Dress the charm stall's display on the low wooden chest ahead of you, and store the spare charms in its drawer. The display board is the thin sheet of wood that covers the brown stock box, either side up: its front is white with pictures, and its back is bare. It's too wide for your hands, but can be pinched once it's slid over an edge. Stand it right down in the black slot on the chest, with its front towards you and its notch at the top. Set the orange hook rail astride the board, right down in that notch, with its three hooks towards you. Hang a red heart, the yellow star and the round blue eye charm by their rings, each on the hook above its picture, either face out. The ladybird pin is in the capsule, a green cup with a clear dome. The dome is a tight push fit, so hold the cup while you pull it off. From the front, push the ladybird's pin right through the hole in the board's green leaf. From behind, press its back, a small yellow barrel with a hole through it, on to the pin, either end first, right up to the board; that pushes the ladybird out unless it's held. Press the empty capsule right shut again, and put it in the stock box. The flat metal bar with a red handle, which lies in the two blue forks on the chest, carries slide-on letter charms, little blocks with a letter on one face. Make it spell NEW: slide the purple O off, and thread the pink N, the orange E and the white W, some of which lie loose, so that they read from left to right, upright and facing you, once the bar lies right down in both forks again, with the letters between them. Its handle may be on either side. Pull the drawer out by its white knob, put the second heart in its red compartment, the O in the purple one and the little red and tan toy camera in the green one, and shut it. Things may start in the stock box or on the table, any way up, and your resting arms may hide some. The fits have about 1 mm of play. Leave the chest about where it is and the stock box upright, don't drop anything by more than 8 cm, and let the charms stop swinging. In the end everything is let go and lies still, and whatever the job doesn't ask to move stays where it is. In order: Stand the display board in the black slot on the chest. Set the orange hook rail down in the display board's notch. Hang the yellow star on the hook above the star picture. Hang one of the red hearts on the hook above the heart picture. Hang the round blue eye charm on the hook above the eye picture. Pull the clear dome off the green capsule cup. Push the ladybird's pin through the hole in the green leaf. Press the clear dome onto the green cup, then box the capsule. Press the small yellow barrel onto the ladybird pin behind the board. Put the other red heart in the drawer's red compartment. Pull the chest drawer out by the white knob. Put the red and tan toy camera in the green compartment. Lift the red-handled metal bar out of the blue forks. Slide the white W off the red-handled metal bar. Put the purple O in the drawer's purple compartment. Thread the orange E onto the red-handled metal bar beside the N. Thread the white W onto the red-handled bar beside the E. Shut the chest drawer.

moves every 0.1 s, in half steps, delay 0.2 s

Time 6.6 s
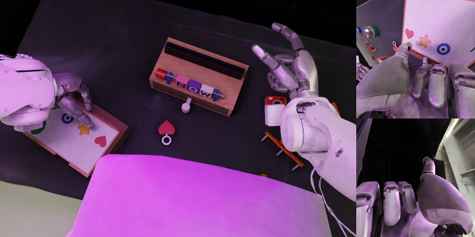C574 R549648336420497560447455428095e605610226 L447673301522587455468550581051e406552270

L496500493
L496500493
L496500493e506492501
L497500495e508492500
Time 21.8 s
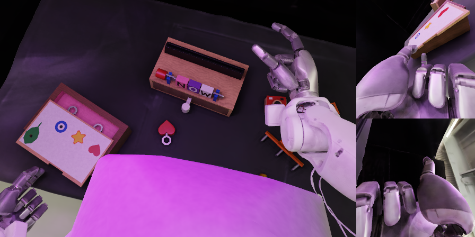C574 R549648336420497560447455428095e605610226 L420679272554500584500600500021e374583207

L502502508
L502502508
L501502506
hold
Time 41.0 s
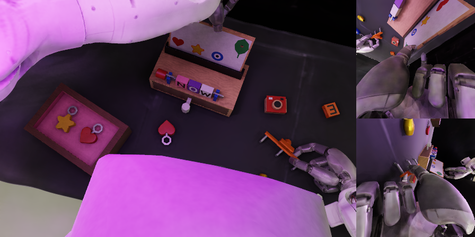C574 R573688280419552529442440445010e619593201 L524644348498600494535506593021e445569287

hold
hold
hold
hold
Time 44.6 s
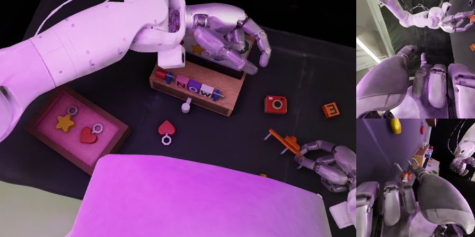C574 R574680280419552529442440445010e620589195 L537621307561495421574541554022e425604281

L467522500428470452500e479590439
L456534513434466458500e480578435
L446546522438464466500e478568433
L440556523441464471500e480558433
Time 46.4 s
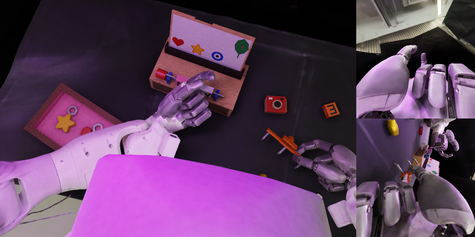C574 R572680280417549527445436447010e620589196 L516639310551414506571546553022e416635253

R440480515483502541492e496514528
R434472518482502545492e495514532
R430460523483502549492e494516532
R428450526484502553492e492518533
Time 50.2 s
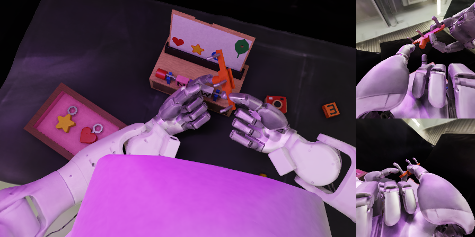C574 R527638303424444532549417472010e612600221 L515646311551414506571546553032e422643243

R497496503 Le509510479
R497498503
R497498503
hold
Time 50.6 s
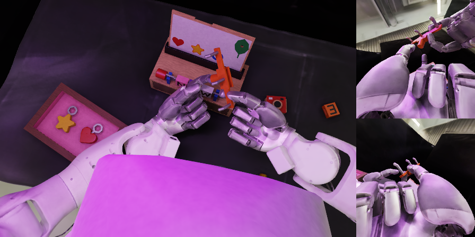C574 R526637303424444532549417472010e612600221 L516646310551414506571546553032e423644240

hold
hold
hold
hold
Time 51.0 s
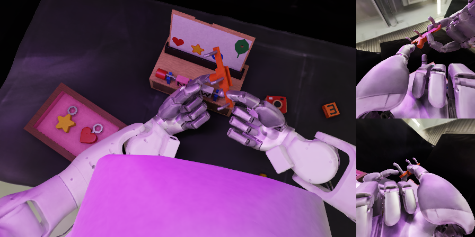C574 R525637303424444532549417472010e612600222 L515646311551414506571546553032e423645240

hold
L519468504504502501500
L541438507506502501500
L526458504
L504492501
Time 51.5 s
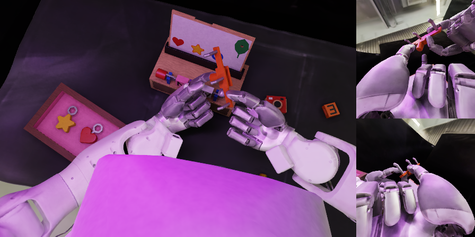C574 R525637303424444532549417472010e612600222 L520639311551414504571545553032e423644241

hold
hold
L500500500500500500467
L500500500500500500467
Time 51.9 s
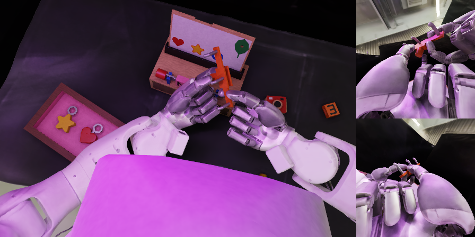C574 R525637303424444532549417472010e612600222 L520638311551414503572545554032e424644242

L500500500500500500488
L500500500500500500488
L500500500500500500488
hold
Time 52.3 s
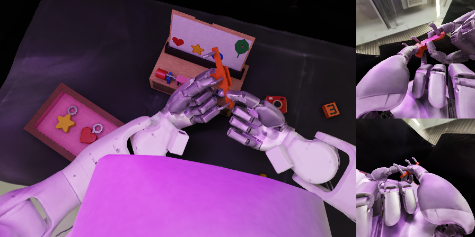C574 R525637304424444532549417472010e612600221 L520638311551414503572545554015e424644242

hold
hold
hold
R500500498498500500517
R500500498498500500517
R500500500500500500512
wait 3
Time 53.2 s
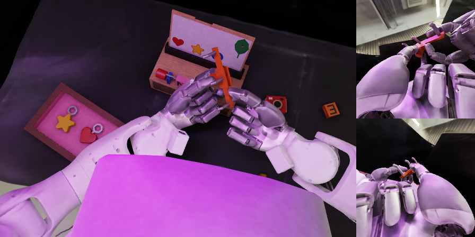C574 R525637303424444533549417473023e612600221 L520638311551414503572545554015e424644242

hold
R509508496
R517514492
R520516491
R518514491
R517512492
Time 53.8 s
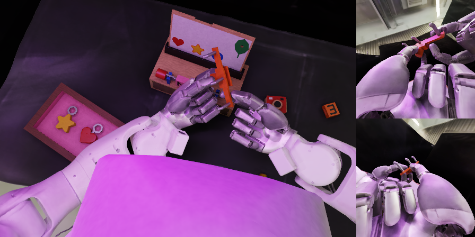C574 R528639302424444533549417473023e613600220 L520638311551414503572545554015e424644242

R515510494
R513510495
R509508496
R503504497 L496494501
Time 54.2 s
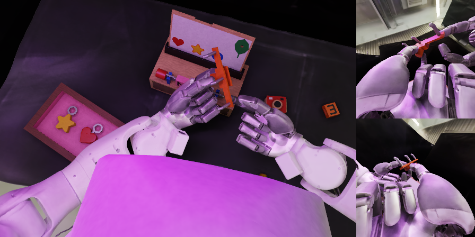C574 R531641301424444533549417473023e613601219 L520638311551414503572545554015e424644242

L494490499
L494490499e495502489
L494492499e496502491
L493492498
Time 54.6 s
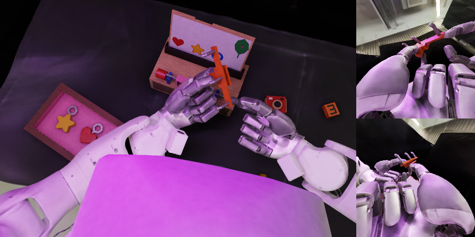C574 R532642301424444533549417473023e613601218 L519636312551414503571545554015e423644241

L494492499
L496494501
L496494501
L496494499
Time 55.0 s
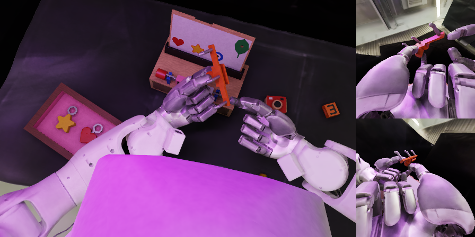C574 R532642301424444533549417473023e613601218 L518635311551414503572545554015e422644240

L496494499
L496496499
L496496501
L496494501
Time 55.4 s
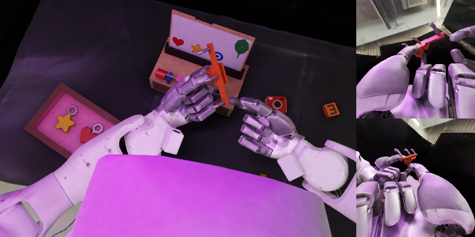C574 R532642300424444533549417473023e613601218 L517634311551414503572545554015e421644240

L496494499
L496496499
L496494501
L496494501
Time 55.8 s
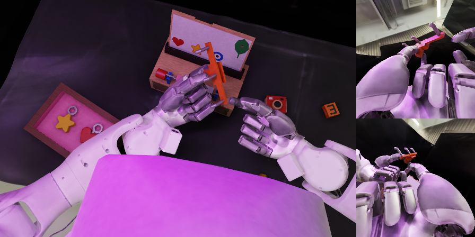C574 R532642300424444533549417473023e613601218 L517633311551414503572545554015e420643240

L498496499
hold
hold
hold
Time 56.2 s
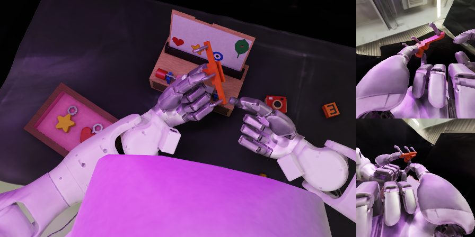C574 R532642300424444533549417473023e613601218 L516632311551414503572545554015e419643240

hold
L502496501504502501490e501498506
L509484504516504506490e503494520
L520472507530506513490e507488537
L528462512544508520490e511480553
L532456515556508526490e514472565
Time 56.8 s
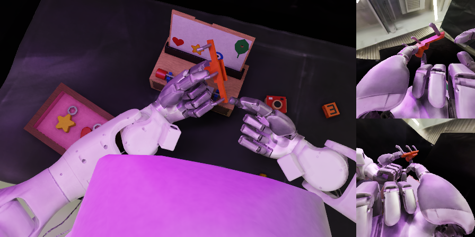C574 R532642300424444533549417473023e613601218 L517630312554416495571543556015e420642244

L533456519563510530490e514462573
L532460523566510533490e515452579
L528464532569508539490e515442579
L521468542570508543490e514436575
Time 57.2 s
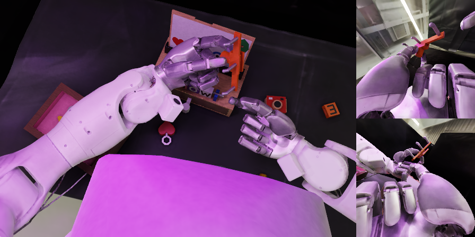C574 R532642300424444533549417473023e613601218 L525622315568440459568531567015e422635257

L510470551566506544490e514432567
L502472557562502543490e510428559
L491472564555498540490e508428550
L485472563546496536490e506436540
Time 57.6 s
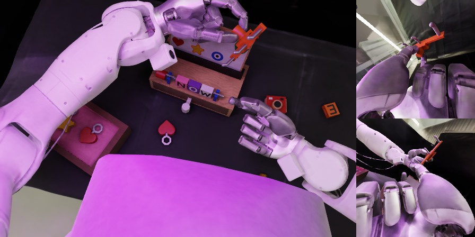C574 R532642300424444533549417473023e613601218 L528615326577499436563513576015e426620273

L481474556536496530490e505444530
L482478544526496522490e503458520
L490486525516498515490e502476510
L496496507505500505490e501492504
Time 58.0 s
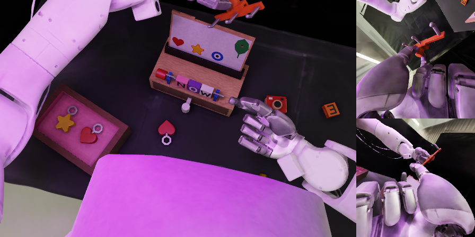C574 R532642300424444533549417473023e613601218 L525611337576531443559506581015e427609280

L500500500
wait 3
L507520502503500514490e505492505
L517570512510498549490e520474514
L507614529521492585490e534456523
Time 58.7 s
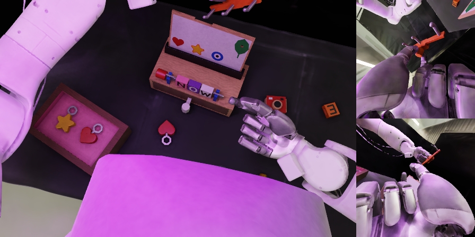C574 R532642300424444533549417473023e613601218 L524612340573541445558506581015e429604282

L477614551530486600490e539444524
L452582563532484591490e538444520
L455540550525490560490e526462512
L480510521512496522490e511486503
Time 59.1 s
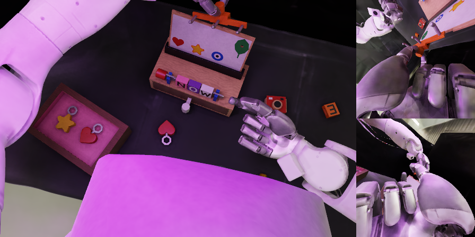C574 R532642300424444533549417473023e613601218 L520635350532587463538524589015e434597286

L497502505
hold
hold
hold
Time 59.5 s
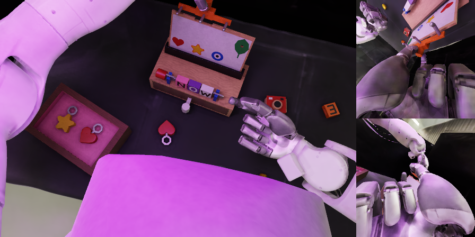C574 R532642300424444533549417473023e613601218 L517636353524592468534523591015e436593287

hold
L500502498
L500504498
L500506498
L500506498
L500506498
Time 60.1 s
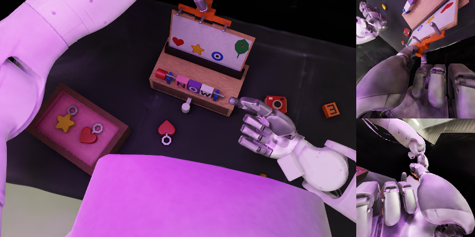C574 R532642300424444533549417473023e613601218 L517636352524592468535523591015e436594287

L500508498
L500508498
L498504499
L498504499e494490501
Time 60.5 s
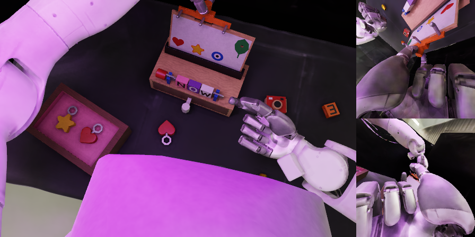C574 R532642300424444533549417473023e613601218 L517638352524592468535523591015e436594287

L500506498e496490501
L500504500
L500506498
L498508499
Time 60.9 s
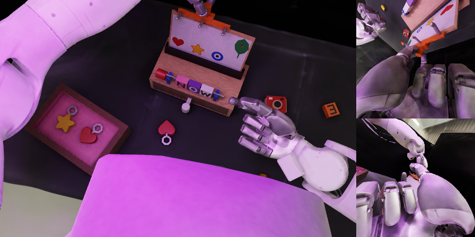C574 R532642300424444533549417473023e613601218 L517639352524592468534522591015e435593287

L498508499
L500506498
L500506498
L498506499
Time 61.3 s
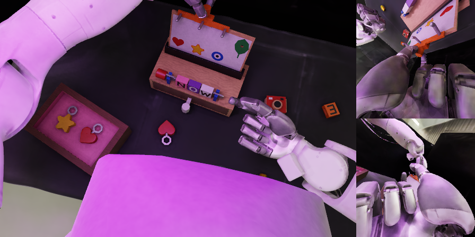C574 R532642300424444533549417473023e613601218 L517640351524592468534523591015e435594287

L498506499
L500508498
L500508498
L498506499
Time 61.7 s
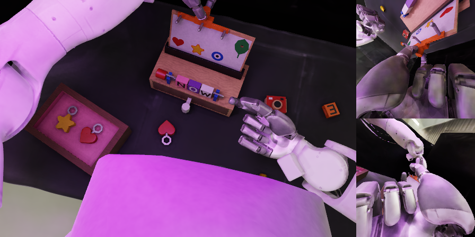C574 R532642300424444533549417473023e613601218 L517642351524592468534523591015e435594286

L498506499
L500506498
L500506498
L498508499
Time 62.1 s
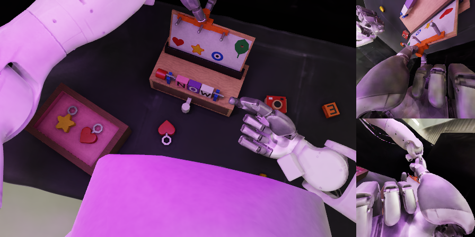C574 R532642300424444533549417473023e613601218 L517643351524592468534523591015e434595286

L498508499
hold
hold
hold
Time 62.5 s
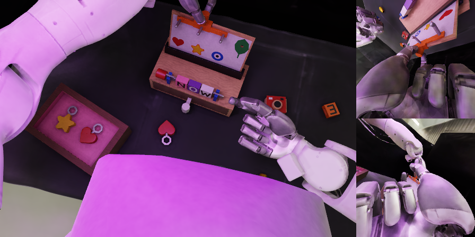C574 R532642300424444533549417473023e613601218 L516644350524592468534523591015e434596286

hold
L500500500500500500531
L500500500500500500531
L500500500500500500521
hold
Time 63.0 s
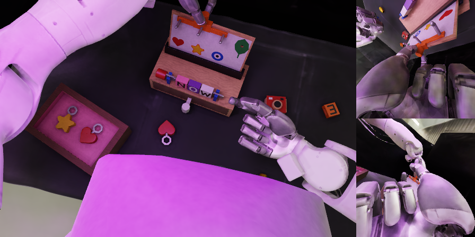C574 R532642300424444533549417473023e613601218 L516644350524592468534523591038e434596286

hold
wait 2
L492470510
L484442520
L481432525
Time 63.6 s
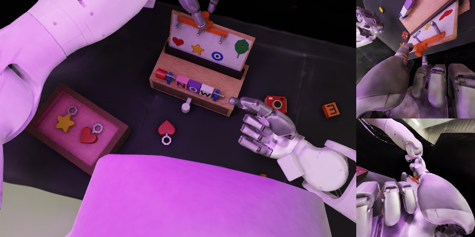C574 R532642300424444533549417473023e613601218 L516643351524592468534523591041e434595286

L480434528
L489462515
L499490502
hold
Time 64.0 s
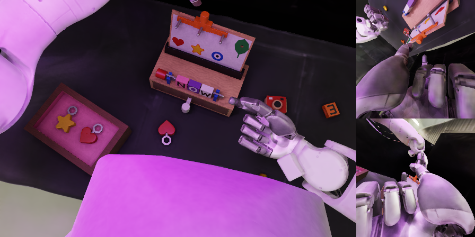C574 R532642300424444533549417473023e613601218 L512631356524592468534522591041e435589287

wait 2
Le500498500
L499502504505502503500e496496501
L495502512514504505500e492490500
L491504515518506506500e485484499
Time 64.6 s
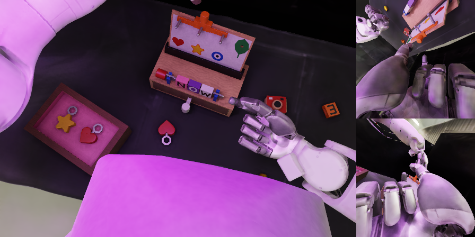C574 R532642300424444533549417473023e613601218 L512630356524592469535522591041e435588287

L486508518522508507500e483480498
L480512519527510510500e479476499
L474514519530512511500e477474497
L467516518530516513500e476472495
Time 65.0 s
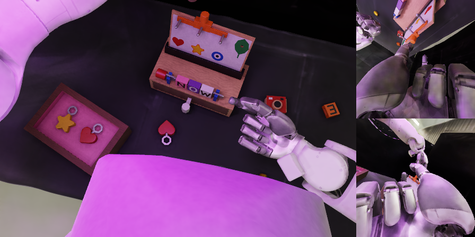C574 R532642300424444533549417473023e613601218 L510632359518597482539510592041e432584287

L458522514528520514500e474468494
L450530508528524514500e471466493
L441536502527528516500e469466489
L432540492521530518500e468466487
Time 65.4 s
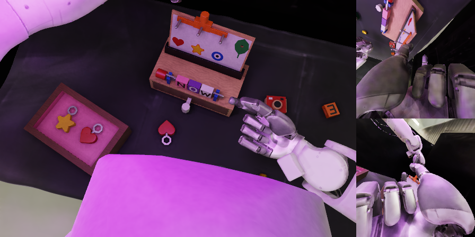C574 R532642300424444533549417473023e613601218 L501638363505600505553493584041e426577286

L422546482516530517500e465466484
L413550472514532515500e463468482
L404556460508534515500e462468480
L399556448503532512500e464470478
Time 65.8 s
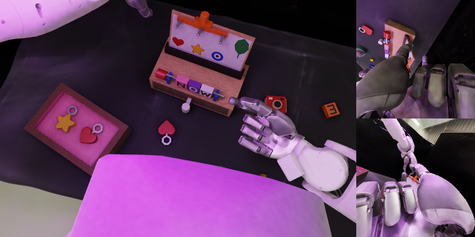C574 R532642300424444533549417473023e613601218 L484648359496598519573490568041e418570283

L396554435498530511500e463472476
L393554423494530510500e463476474
L397548416491528504500e465480474
L403544406488526503500e467480473
